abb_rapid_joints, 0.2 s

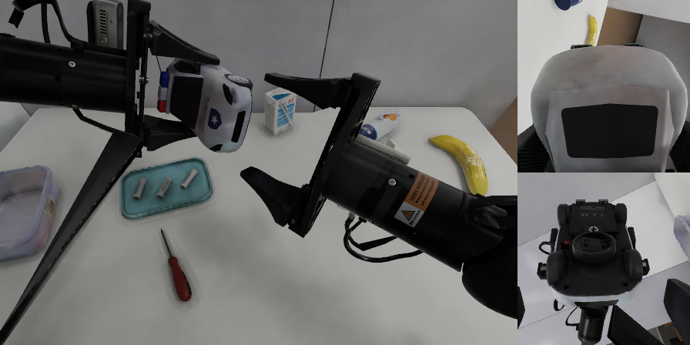R joints 51 77 -16 -1 -59 110, 223 -29 277, 61 80 3, -29 26 -92, 100. L joints -14 83 -48 -88 53 15, 292 48 276, 27 -90 -34, 29 -26 92, 79. Camera 3 -15 465, 66 -2 -75, -2 -100 1
T_ROB_R: MoveAbsJ [50.5,77.3,-16.0,-1.0,-59.2,110.3], vmax, fine, tool0;
T_ROB_R: g_MoveTo 99.8;
T_ROB_L: MoveAbsJ [-14.4,82.7,-47.9,-88.1,52.5,15.1], vmax, fine, tool0;
T_ROB_L: g_MoveTo 79.3;

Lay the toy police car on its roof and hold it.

T_ROB_R: MoveAbsJ [52.3,82.4,-20.4,2.1,-60.5,108.8], vmax, fine, tool0;
T_ROB_L: g_MoveTo 38.0;
